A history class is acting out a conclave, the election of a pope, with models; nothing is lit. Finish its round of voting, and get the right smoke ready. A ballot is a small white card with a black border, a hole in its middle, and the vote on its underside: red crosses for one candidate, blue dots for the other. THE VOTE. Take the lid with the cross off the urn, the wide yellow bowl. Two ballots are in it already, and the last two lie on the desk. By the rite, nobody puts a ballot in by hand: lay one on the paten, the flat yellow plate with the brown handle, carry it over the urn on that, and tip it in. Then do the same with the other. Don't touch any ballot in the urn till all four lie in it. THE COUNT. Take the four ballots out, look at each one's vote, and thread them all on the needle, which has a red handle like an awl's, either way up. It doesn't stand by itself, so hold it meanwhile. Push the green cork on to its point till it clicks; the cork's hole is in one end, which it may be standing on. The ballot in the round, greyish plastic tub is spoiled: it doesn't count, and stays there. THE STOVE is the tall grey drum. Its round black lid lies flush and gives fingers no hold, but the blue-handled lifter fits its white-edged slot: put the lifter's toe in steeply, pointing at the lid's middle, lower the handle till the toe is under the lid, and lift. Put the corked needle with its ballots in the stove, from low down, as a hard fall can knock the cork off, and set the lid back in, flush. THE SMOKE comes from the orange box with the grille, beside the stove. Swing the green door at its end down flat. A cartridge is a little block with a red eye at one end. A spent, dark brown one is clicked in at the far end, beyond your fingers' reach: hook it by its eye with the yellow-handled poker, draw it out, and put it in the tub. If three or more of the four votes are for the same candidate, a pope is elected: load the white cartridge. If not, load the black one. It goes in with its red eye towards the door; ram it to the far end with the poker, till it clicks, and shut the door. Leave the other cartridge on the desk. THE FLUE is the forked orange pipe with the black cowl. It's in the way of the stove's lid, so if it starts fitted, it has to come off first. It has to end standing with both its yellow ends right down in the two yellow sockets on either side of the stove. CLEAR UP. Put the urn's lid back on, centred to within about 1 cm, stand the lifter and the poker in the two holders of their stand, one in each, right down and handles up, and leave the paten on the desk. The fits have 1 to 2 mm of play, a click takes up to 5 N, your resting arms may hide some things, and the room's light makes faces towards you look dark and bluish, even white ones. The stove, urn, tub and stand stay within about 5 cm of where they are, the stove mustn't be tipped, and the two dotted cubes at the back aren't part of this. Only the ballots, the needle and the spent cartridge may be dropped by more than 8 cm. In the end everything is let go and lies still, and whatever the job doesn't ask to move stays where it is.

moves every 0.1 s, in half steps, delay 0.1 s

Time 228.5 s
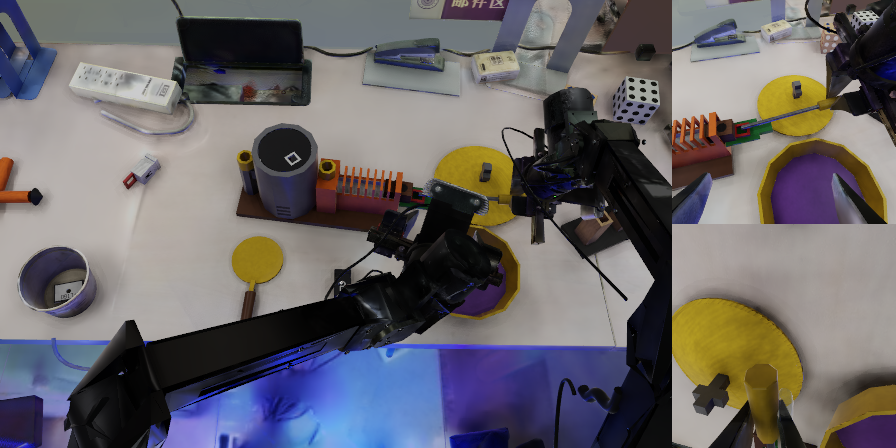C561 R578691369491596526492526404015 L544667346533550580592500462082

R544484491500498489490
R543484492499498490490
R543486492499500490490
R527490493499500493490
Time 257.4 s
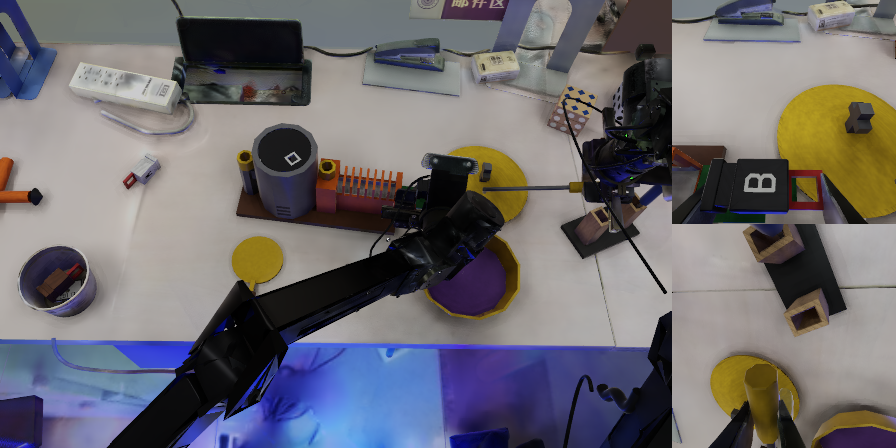C561 R598676366503597525496525403015 L547690373511550586599500487066

hold
hold
hold
L499508501
L499514501
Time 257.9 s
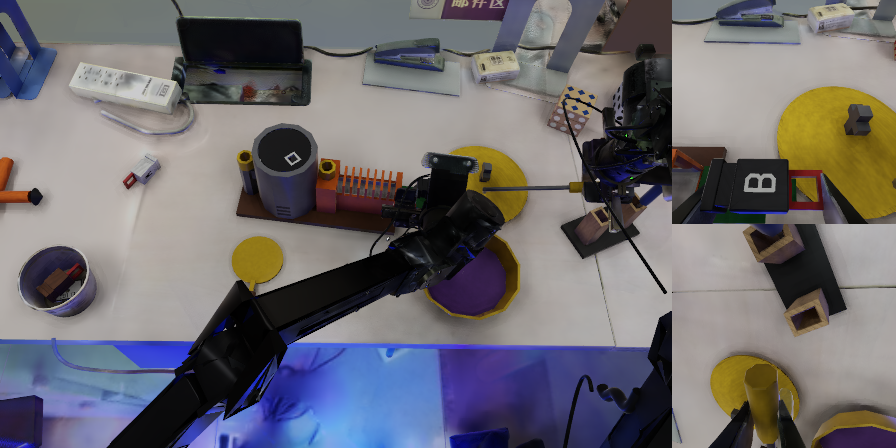C561 R598676366503597525496525403015 L547690374512550586599500487066

L499518501501500501490
L499516501
L500518500
L500524500
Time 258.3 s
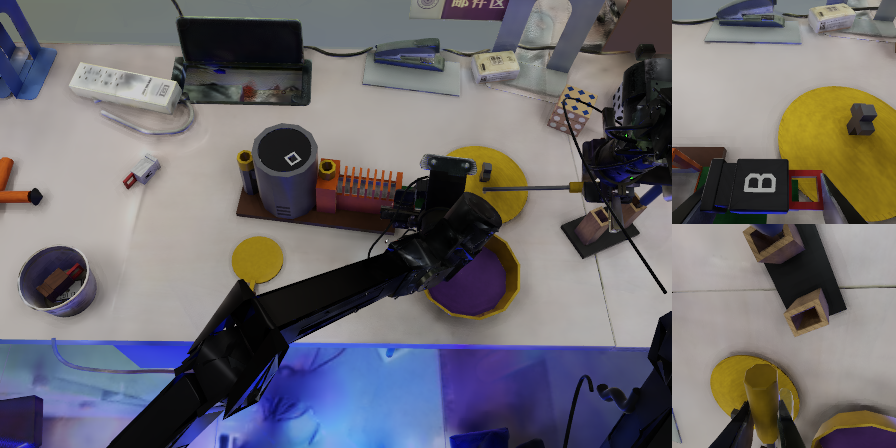C561 R598676366503597525496525403015 L547691374512549586599500487066

L500524500
L500522500
L500520500
L500518500
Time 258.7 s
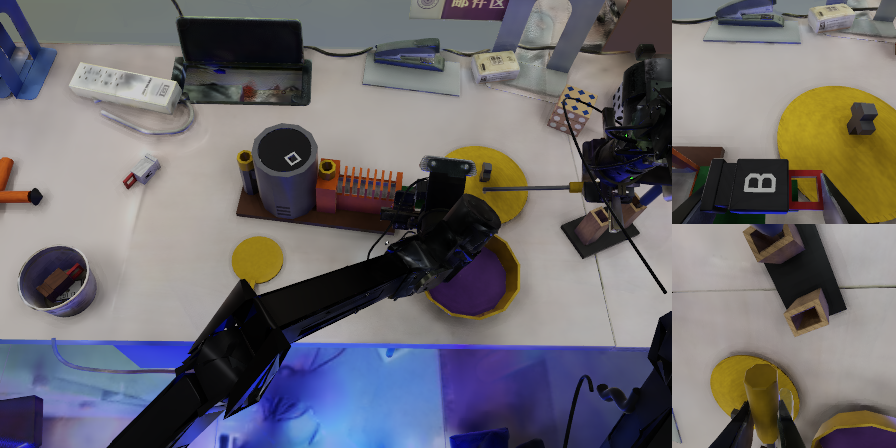C561 R598676366503597525496525403015 L547692374512549587599499487066

L500516500
L500514500
L500510500
L500506500
